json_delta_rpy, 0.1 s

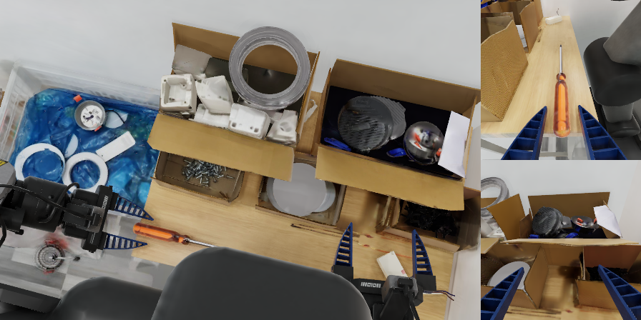R 243 -217 145, 96 13 -26, 12 -99 -5, 102. L 167 194 22, -1 -93 -38, -100 1 -1, 43. Camera 120 -5 1146, 19 4 -98, 23 -97 0

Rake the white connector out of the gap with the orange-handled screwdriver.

{"left": {"position": {"x": -0.6, "y": -0.1, "z": 0.1}, "rotation": {"roll": -0.2, "pitch": 0.1, "yaw": 0.0}, "grip": 0.41}}
